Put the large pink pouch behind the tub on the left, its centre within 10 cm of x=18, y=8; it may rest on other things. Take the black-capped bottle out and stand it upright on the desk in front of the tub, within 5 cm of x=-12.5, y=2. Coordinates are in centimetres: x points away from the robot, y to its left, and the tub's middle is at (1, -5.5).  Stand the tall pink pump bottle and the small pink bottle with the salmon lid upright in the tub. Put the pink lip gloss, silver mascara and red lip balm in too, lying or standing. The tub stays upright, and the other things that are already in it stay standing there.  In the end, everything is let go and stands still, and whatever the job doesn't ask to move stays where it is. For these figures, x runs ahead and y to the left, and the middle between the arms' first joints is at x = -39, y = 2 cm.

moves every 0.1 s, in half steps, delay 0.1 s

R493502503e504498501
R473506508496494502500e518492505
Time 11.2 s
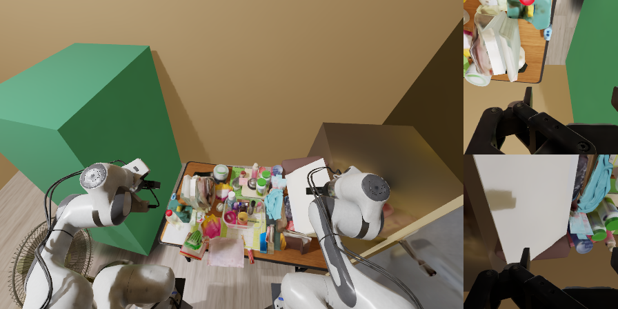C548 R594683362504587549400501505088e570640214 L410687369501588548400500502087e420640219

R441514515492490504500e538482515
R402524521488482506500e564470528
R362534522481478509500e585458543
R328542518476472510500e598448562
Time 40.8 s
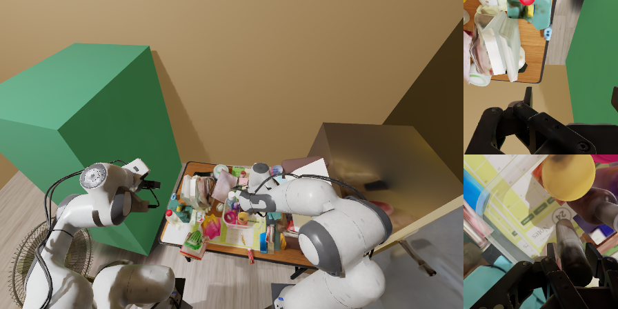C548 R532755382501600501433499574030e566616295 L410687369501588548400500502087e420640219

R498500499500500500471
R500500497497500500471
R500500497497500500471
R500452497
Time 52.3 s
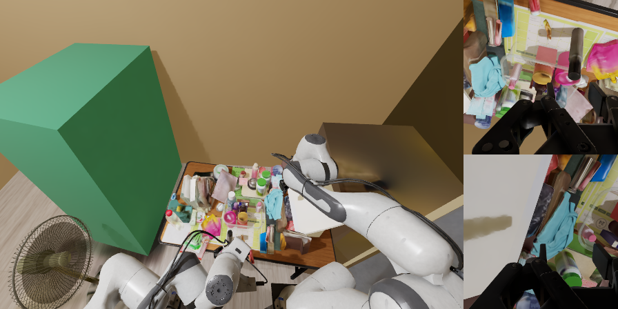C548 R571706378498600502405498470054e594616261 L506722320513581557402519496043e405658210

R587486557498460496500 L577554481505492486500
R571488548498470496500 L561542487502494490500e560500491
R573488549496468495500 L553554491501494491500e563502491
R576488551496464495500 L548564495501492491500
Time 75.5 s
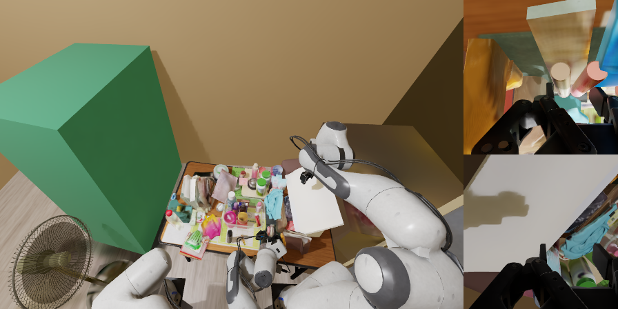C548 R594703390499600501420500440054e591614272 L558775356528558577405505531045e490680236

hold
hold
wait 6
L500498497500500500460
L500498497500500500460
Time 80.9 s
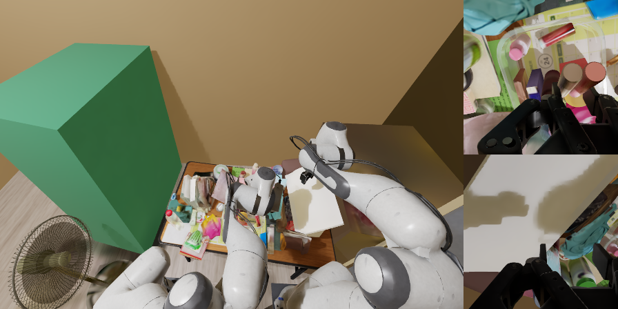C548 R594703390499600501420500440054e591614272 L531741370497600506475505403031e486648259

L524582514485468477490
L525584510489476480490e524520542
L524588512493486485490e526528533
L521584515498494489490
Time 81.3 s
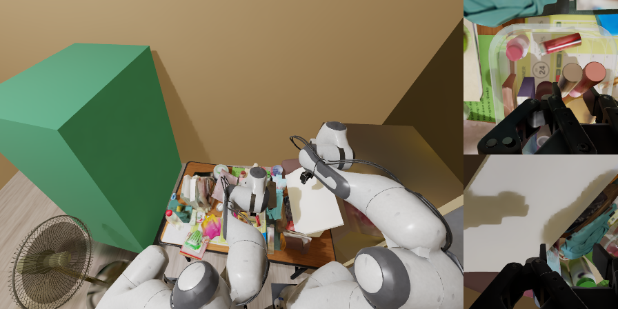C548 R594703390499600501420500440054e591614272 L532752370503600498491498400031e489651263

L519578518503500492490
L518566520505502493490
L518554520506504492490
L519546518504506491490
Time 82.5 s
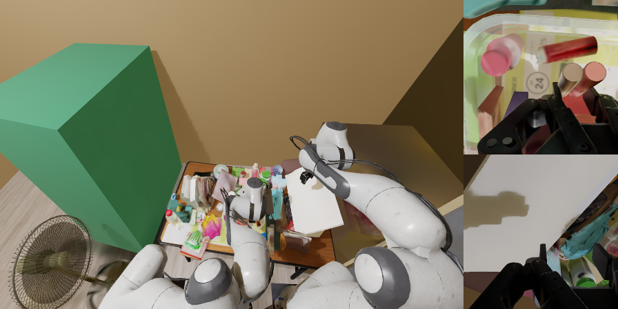C548 R594703390499600501420500440054e591614272 L531770369503600498495498400031e494658266

L523510519504510491490
L523508519502510490490
L523506519502510490490
L523506519502510490490
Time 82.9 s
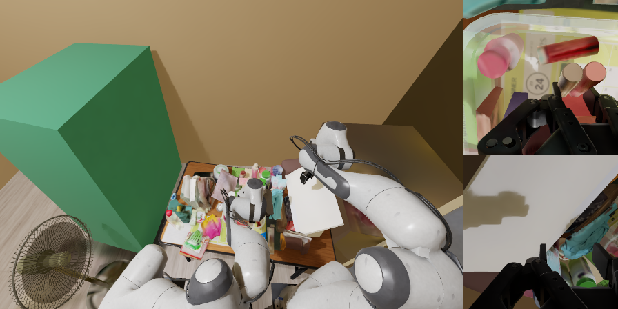C548 R594703390499600501420500440054e591614272 L532770370504600498495499400031e494659266

L518506515503508492490
L512504511501506496490
L508500506
L504498501
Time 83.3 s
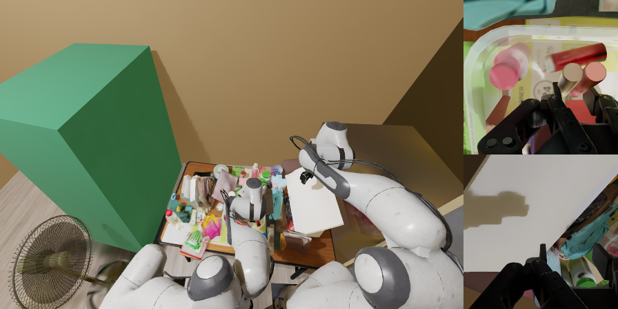C548 R594703390499600501420500440054e591614272 L534771372507600499491500400031e495659268

L504498498
L501498496
L501500496
L498498496
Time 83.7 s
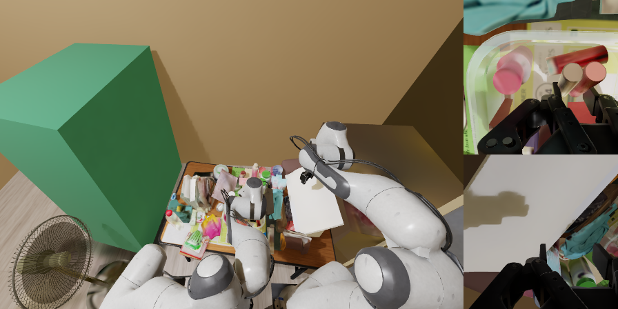C548 R594703390499600501420500440054e591614272 L534771372507600499491500400031e495659268

L498498496
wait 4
L498498496500500500514
L498498496500500500508
L498498496500500500508
L497498498
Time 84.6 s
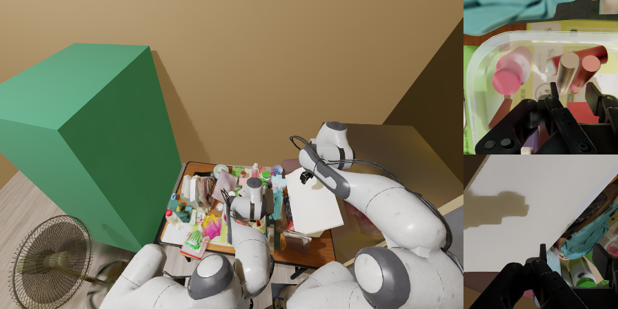C548 R594703390499600501420500440054e591614272 L534771372507600499491500400039e495659268

hold
hold
hold
hold
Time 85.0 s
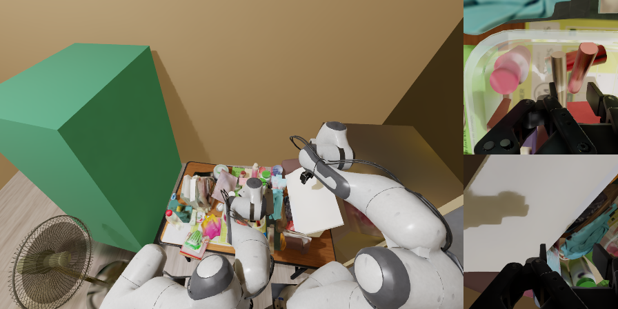C548 R594703390499600501420500440054e591614272 L534771372507600499491500400039e495659268

hold
hold
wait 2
R500498500500500500508 L500470500
R500498500500500500508 L500440500
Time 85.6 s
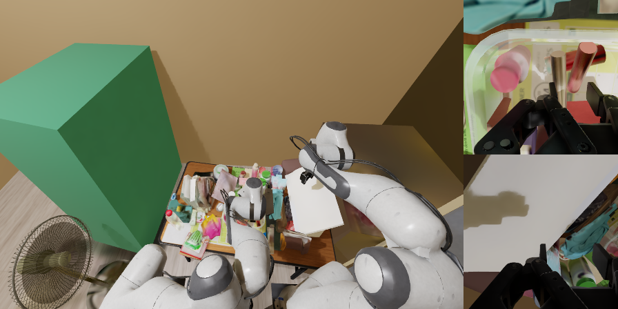C548 R594703390499600501420500440056e591614272 L534770372507600499491500400039e494658268

R500500500500500500506 L500414500
L499430492
L496428488494498501500
L493426485493496503500
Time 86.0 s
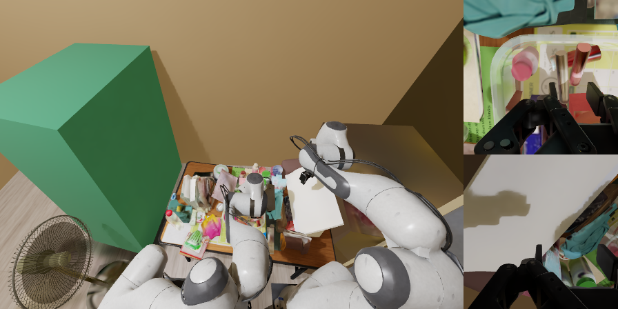C548 R594702390499600501420500440062e591614272 L535759373509600502489503401039e492654266

L492414487492496504500
L494434488494496505500
L493430485493496503500
L489426485493496503500
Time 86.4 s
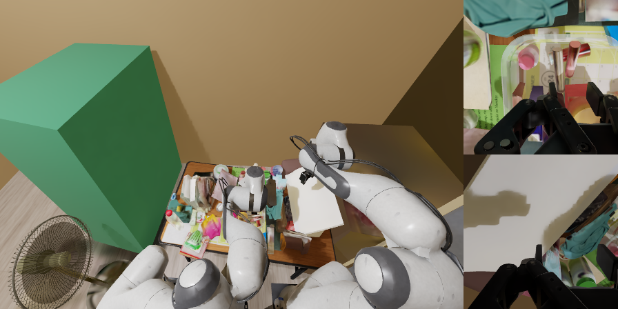C548 R594702390499600501420500440062e591614272 L534748373509600501489502401039e488649264

L485414482493496503500
L487436484495496504500
R479504519 L479436478494498501500
R458510542 L467436470494498498500
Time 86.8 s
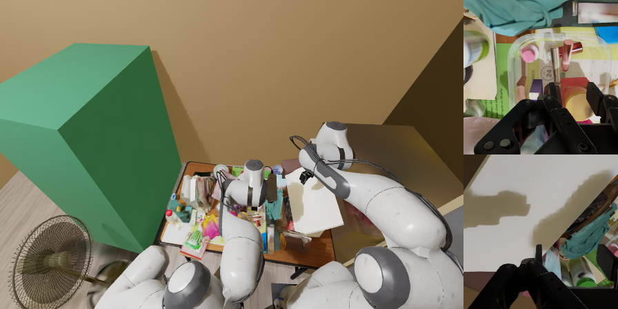C548 R593703390499600501420500440062e591614273 L533736372511599501489502401039e484644262

R442514562 L458426466494500498500
R452514557 L466442469494500498500
R451516566 L461442468492502497500
R448516571 L455442466493504495500
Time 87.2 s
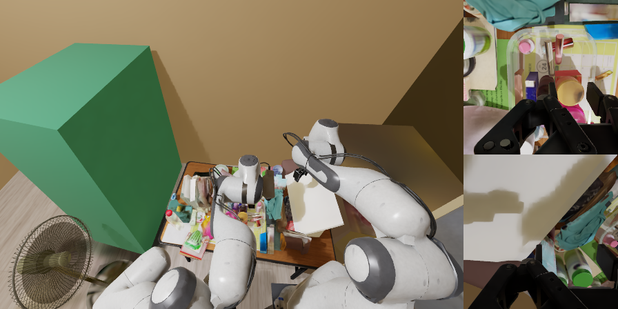C548 R585704396498600499420498439062e586614279 L529726369514599500490502401039e479640258

R442516579 L447432465493506495500
R455510564 L457448470495506497500
R454512568 L451450468493506495500
R450512570 L443452467493508495500
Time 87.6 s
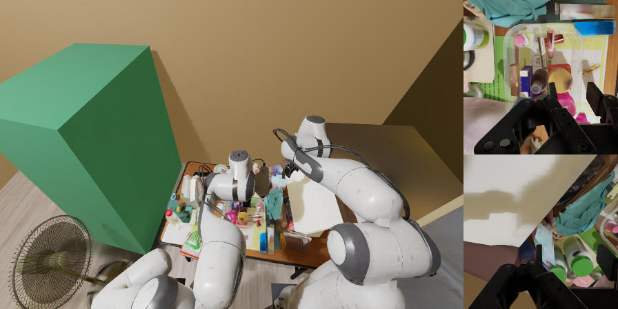C548 R577707403498600499420498439062e580614288 L523717366518598499489501401039e472635254

R442512579 L430446463495508494500
R458510563 L446458469495508497500
R457512568 L440464467496508495500
R454512573 L431466466496508495500
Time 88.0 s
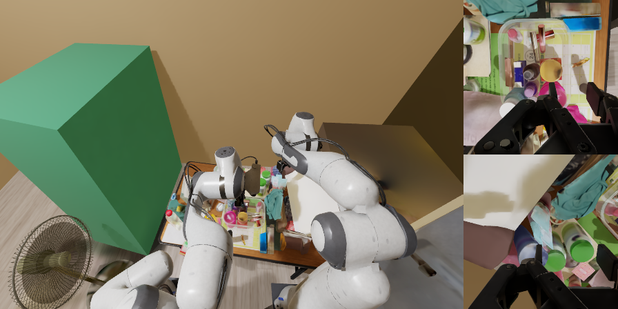C548 R570708410498600499420498440062e574615295 L515711363523597497487500401039e467633251

R444512580 L418462464497508493500
R458508566 L435470471498508496500
R456510567 L430470470500508497500
R453512570 L425470467500508497500
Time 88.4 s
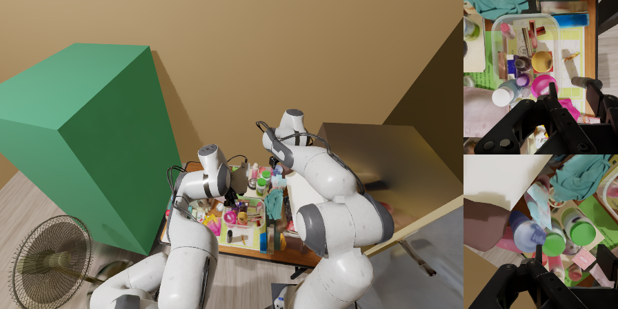C548 R562711420498600499420498440062e567619304 L505706360530595494484498401039e462631247

R444510576 L413466463501508496500
R460506560 L431472469501506498500
R462514561 L430470468502506497500
R461522563 L425468464501508496500
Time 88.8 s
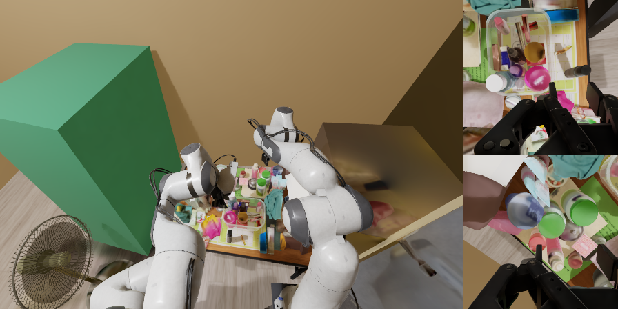C548 R553714428498600500421499439062e561623311 L495703357534594492482498402039e459631244

R454526568 L413464461502508494500
R468520556 L433470467502508497500
R472532554 L432468464501508496500e487514469
R475544553 L429468462501508496500
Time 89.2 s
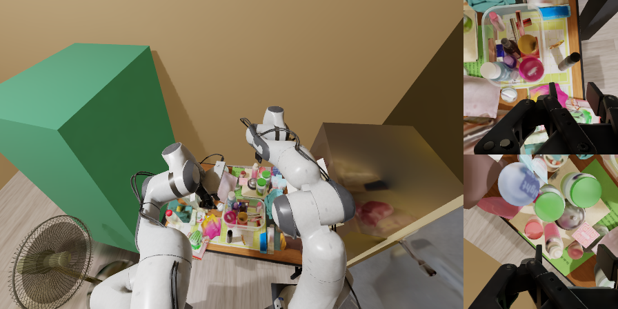C548 R546719435499600500421499438062e555628318 L484699354539592491479499402039e456631241

R473550552 L423464460499508494500
R481540548 L437468465501508496500
R486538544 L461478472
R491534540504504498500 L482486477
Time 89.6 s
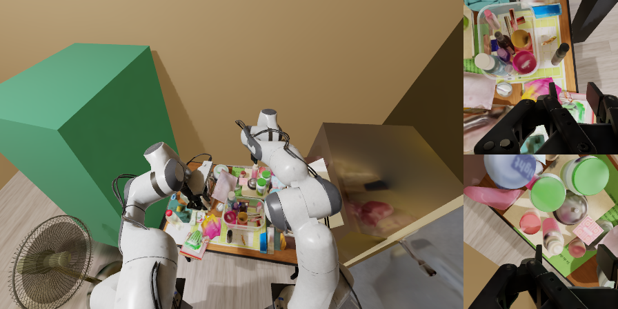C548 R542727439499600498421498438062e552634324 L475695351543590490477500403039e454631240

R493528537506504499500 L492490480501504506500
R496524534506504499500 L494490481501504506500
R495518531507504500500 L495490487
R496512529507504500500 L496492492
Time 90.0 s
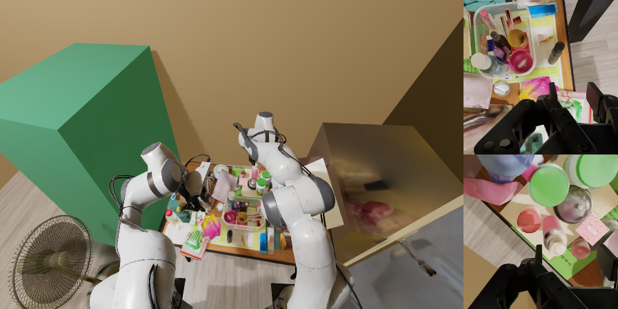C548 R540733441499600497421498438062e550637327 L474695349542590489475499403039e454632238

R498508528507504500500 L497494498
R499508526507504500500 L497498500
R499508526507504500500
R499508526506504499500
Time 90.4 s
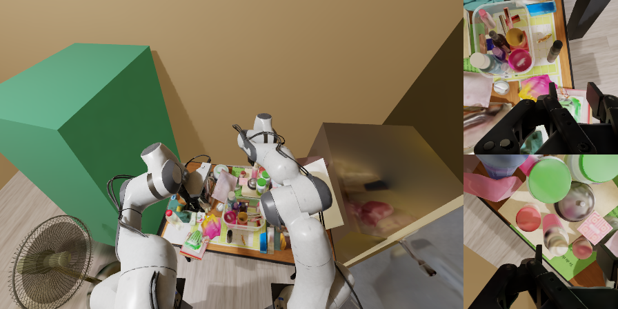C548 R539736442499600498421498438062e550639328 L474694348541591490475500403039e455633237

R500502524506504499500
R501496523506504499500
R502492521507504500500
R503490520507506500500
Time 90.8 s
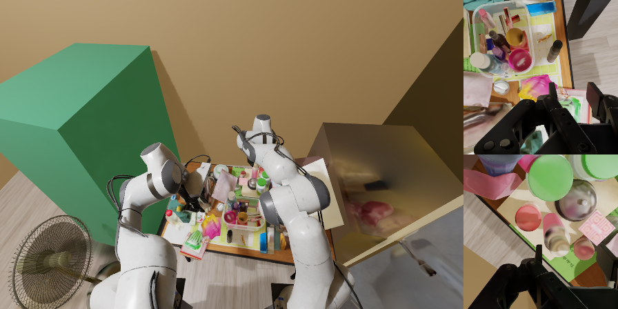C548 R539738443500600498422498438062e549640329 L474694349541591490475500403039e455633237

R503488520506506502500
R505488518506506502500
R504490515504504501500
R501494508
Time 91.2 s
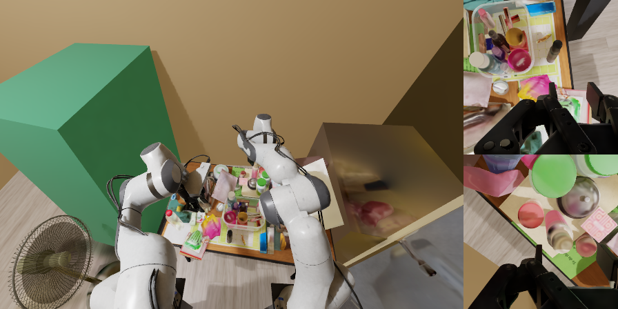C548 R540737445499600499421499439062e550640330 L474695349541590489475499403039e455633238

R498498503
hold
hold
hold
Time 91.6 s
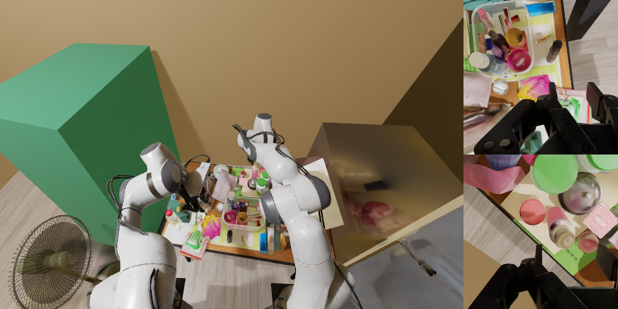C548 R539736445498600500420499440062e550640330 L474695349541590489475499403039e455632238

R504500498
R504500498
R504500498
R504500498
R504500498
R504500498
R507524500
R509546501
R509546501
R506556499
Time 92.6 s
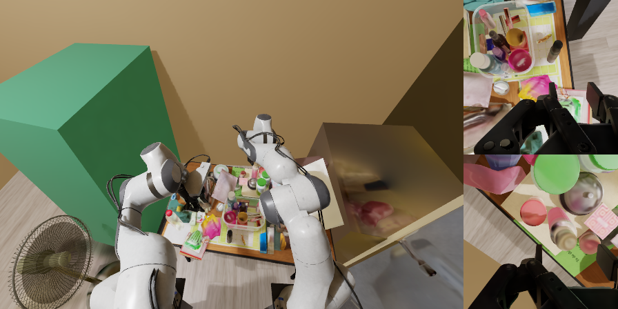C548 R540739445499600500420499440062e550641330 L474694349541590489475500403039e455632238

R502552497
R499548494
R499534494
R497528493
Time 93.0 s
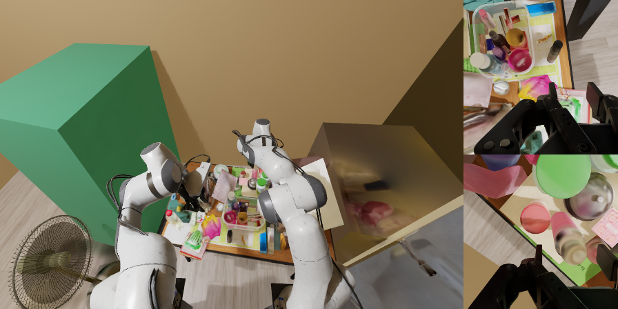C548 R541747446501600500420501440062e549643332 L474694349541590489475500403039e455632238

R496524495
R496524495
R496524495
R496526495
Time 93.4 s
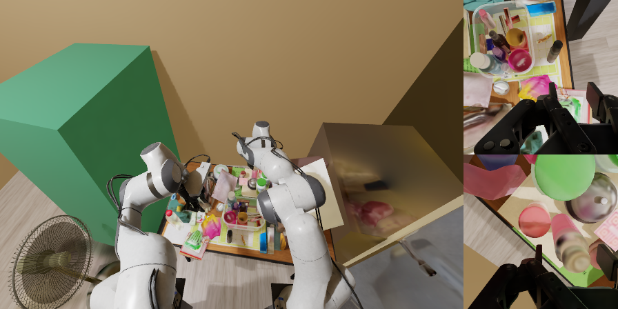C548 R540749445501600500420501440062e549644333 L474694349541591489475500403039e455633238

R496526495
R496522495
R496516495
R496510495
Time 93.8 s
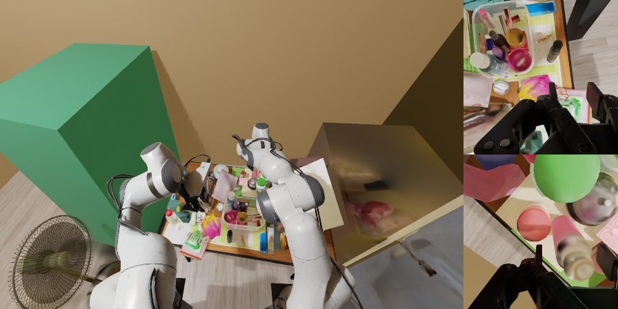C548 R541752445501600500420501440062e548645333 L474694349541591489475500403039e455633238

R496508495
R496506495
R496504495
R496502495
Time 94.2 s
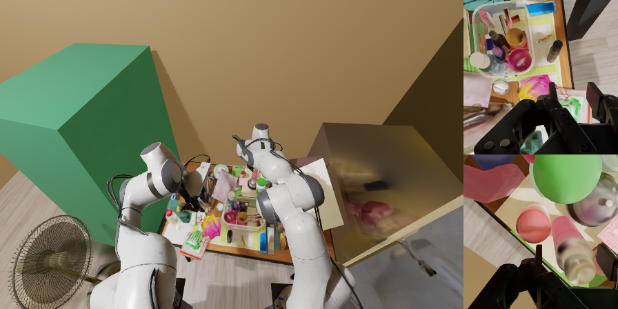C548 R541753445500600500420500440062e548645334 L474694349541591489475500403039e455633238

R498500496
R498498496
R500496497
R498496499
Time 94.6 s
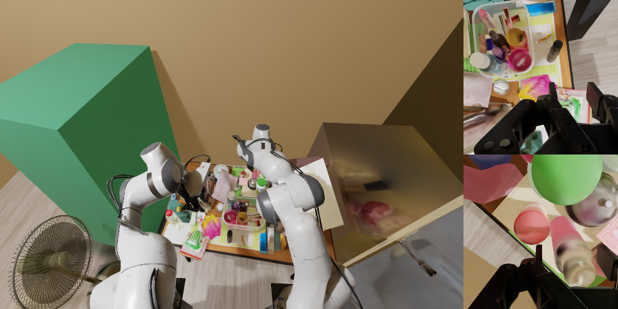C548 R540754445499600500420500440062e548645334 L474694349541591489475500403039e455633238

R500496497
R500496497
R500496497
hold
hold
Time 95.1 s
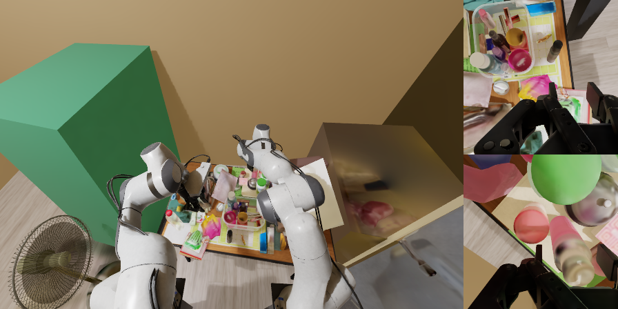C548 R540753445499600500420499439062e549645333 L474694349541591489475500403039e455633238

hold
hold
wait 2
R500500500500500500460
R502500501500500500460
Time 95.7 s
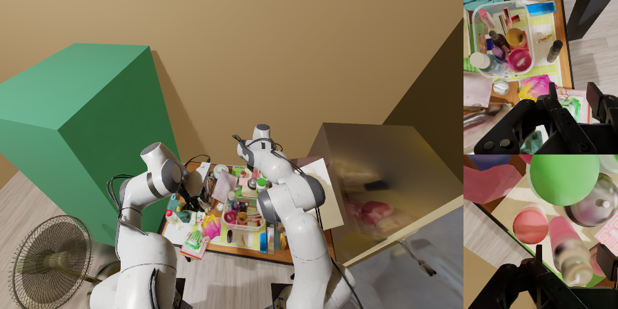C548 R540753445499600500420499440060e549645333 L474694349541591489475500403039e455633238

R502500501500500500460
R502500501500500500460
R499500502500500500460
R499500502501500498463
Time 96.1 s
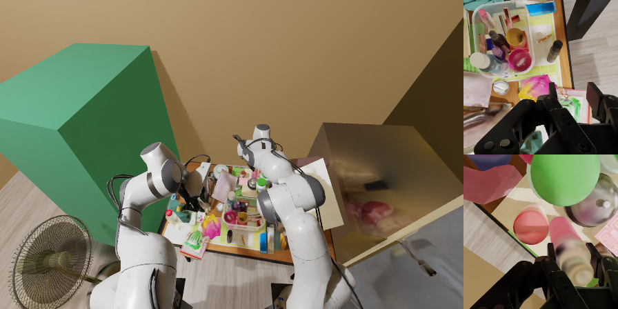C548 R540753445499600500420499440038e549645333 L474694349541591489475500403039e455633238

R499500502501500498463
R494452501501500498463
R489404502
R480360493
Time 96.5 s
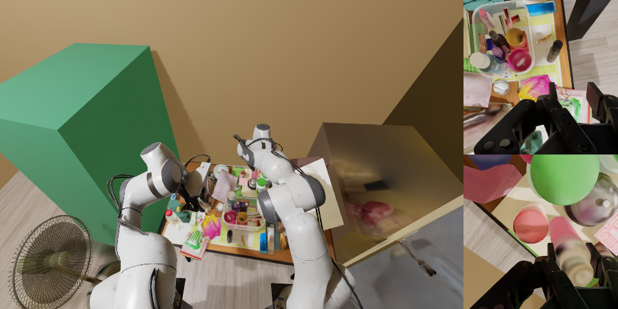C548 R540750445498600501420499439038e549643332 L474694349541591489475500403039e455633238

R475334483
R462342449
R453364418497502493490
R459410398496500492490
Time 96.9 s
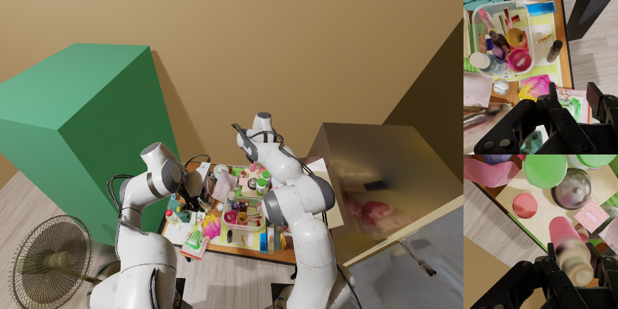C548 R534727442496600502422498438038e552635325 L474694349541591489475500403039e455633238

R473448386496500492490
R491472381496502492490
R505486406497504493490
R513492409499504494490
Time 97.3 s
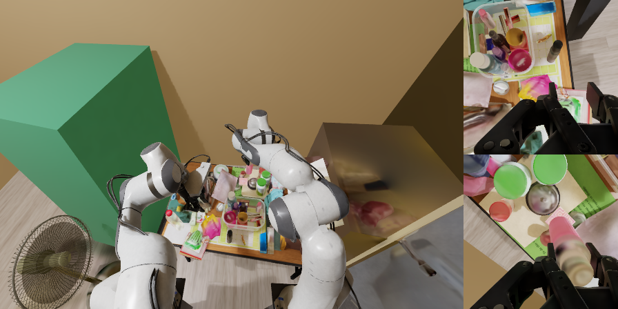C548 R528720429497600500424498436038e554627315 L474694349541591489475500403039e455633238

R517496409501502496490
R519498401
R514496417
R512496413502502497490
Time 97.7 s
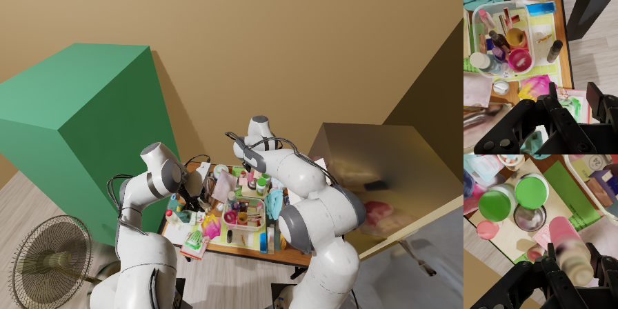C548 R529720415498600499425497434038e560620305 L474694349541591489475500403039e455633238

R510496409
R511496400
R510496416504504498490
R509496414504504498490
